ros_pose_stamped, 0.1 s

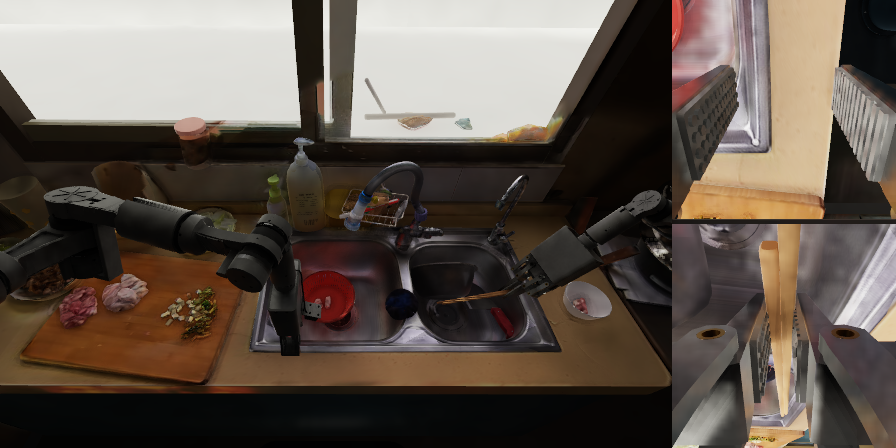R 480 -432 248, -8 51 -86, -99 -16 0, 10. L 342 77 301, 0 0 -100, -100 0 0, 48. Base. Camera 61 -3 938, 68 0 -73, 0 -100 1
right_pose: {position: {x: 0.4797, y: -0.4324, z: 0.2484}, orientation: {x: -0.734, y: 0.624, z: 0.205, w: 0.173}}
right_gripper: {position: 0.0098}
left_pose: {position: {x: 0.3423, y: 0.0767, z: 0.3014}, orientation: {x: 0.708, y: -0.706, z: 0.001, w: 0.000}}
left_gripper: {position: 0.0479}
base: {forward: 0.0000, left: 0.0000, turn_left: 0.000}

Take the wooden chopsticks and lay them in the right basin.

right_pose: {position: {x: 0.4794, y: -0.4355, z: 0.2361}, orientation: {x: -0.741, y: 0.628, z: 0.183, w: 0.151}}
right_gripper: {position: 0.0027}
left_pose: {position: {x: 0.3423, y: 0.0767, z: 0.3014}, orientation: {x: 0.708, y: -0.706, z: 0.001, w: 0.001}}
left_gripper: {position: 0.0496}
base: {forward: 0.0000, left: 0.0000, turn_left: 0.001}
